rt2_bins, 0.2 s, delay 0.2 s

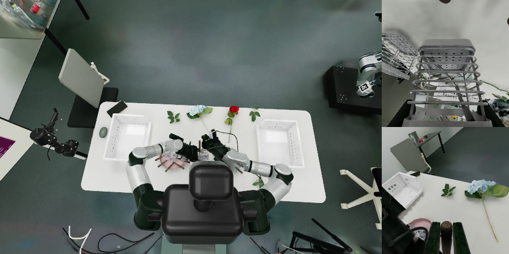R 397 -40 305, 72 55 -42, 48 -83 -27, 13. L 312 -12 138, -14 -72 -68, 96 6 -26, 78. Camera 49 44 1434, 35 0 -94, 1 -100 0

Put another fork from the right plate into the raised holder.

0 122 128 113 128 128 128 255 128 128 128 128 128 128 148
